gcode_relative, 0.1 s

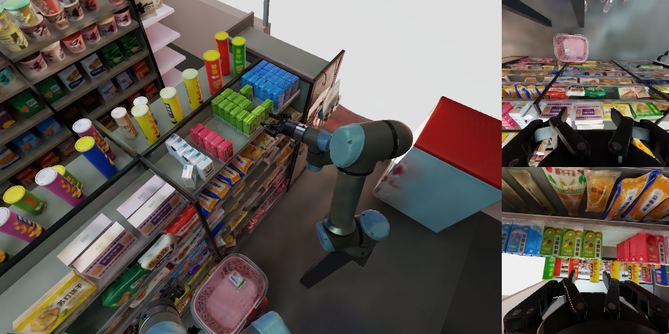R 613 -438 149, 97 0 -23, -2 100 -7, 62. L 382 358 314, 48 1 -88, -1 100 0, 88. Camera 159 252 1055, 33 -41 -85, -78 -62 0

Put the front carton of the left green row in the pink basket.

T1 G91 G1 X-2.1 Y0.3 Z1.7 A-0.2 B0.4 C-0.1 S61.9
